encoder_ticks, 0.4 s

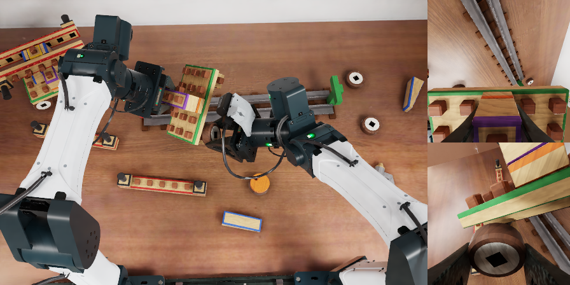R joints 24 89 56 -11 -45 -23, 310 23 204, 18 86 -47, 95 -28 -16, 51. L joints -8 103 96 -64 28 -77, 389 118 228, 22 -52 -83, 86 -30 42, 31. Camera 31 29 898, 35 0 -94, -3 -100 -1
2325,3057,2689,1928,1535,1781,51,1961,3219,3142,1319,2371,1169,31

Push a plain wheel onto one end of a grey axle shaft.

2327,3069,2692,1925,1542,1786,9,1961,3220,3142,1319,2371,1169,0
